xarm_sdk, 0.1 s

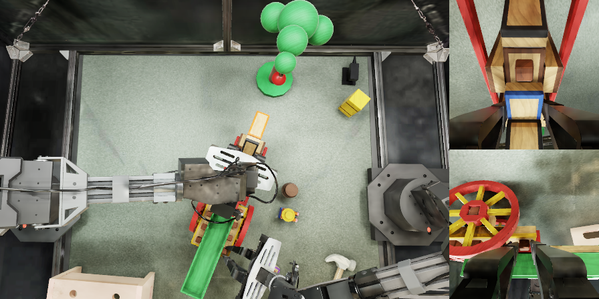R -116 -10 104, 25 61 -75, -92 39 1, 13. L 112 -52 110, 32 -14 -94, 36 93 -1, 31. Camera 14 -3 861, 15 1 -99, 1 -100 0
right.set_servo_cartesian([-116.2, -9.9, 103.8, 178.9, 41.2, -113.9])
right.set_gripper_position(194)
left.set_servo_cartesian([112.4, -52.0, 110.2, -179.4, 20.4, 158.9])
left.set_gripper_position(449)

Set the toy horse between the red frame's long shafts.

right.set_servo_cartesian([-116.4, -9.9, 103.8, 178.9, 41.2, -113.8])
right.set_gripper_position(0)
left.set_servo_cartesian([110.3, -52.1, 99.9, -180.1, 20.4, 158.3])
left.set_gripper_position(3)
